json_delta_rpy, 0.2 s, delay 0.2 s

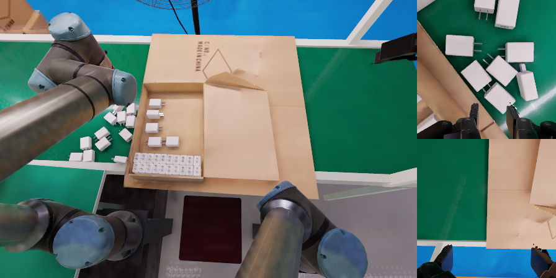R 378 -362 427, 51 -1 -86, 0 100 -1, 87. L 457 340 108, 0 0 -100, 60 80 0, 34. Camera 70 -8 750, 36 4 -93, 5 -100 -2

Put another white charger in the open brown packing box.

{"right": {"grip": 1.00}, "left": {"position": {"x": -0.1, "y": -1.2, "z": 0.7}, "rotation": {"roll": 0.0, "pitch": 0.0, "yaw": 0.2}}}
